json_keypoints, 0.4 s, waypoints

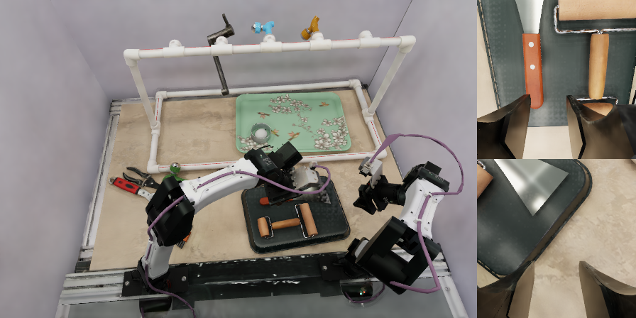R 186 -351 116, 49 50 -71, 71 -71 -1, 45. L 211 -97 116, 4 -45 -89, -100 -9 0, 37. Camera -155 42 971, 51 -2 -86, -7 -100 -2
{"right": {"points": [126.3, -411.1, 200.9, 162.5, -327.5, 116.2, 208.6, -373.9, 115.5]}, "left": {"points": [206.1, -43.1, 223.1, 182.3, -99.7, 116.1, 239.5, -94.6, 116.1]}}

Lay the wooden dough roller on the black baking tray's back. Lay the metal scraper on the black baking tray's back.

{"right": {"points": [126.4, -410.9, 201.0, 162.4, -327.3, 116.2, 208.7, -373.9, 115.4]}, "left": {"points": [189.5, -10.3, 239.4, 164.8, -66.2, 132.0, 223.0, -60.9, 131.8]}}
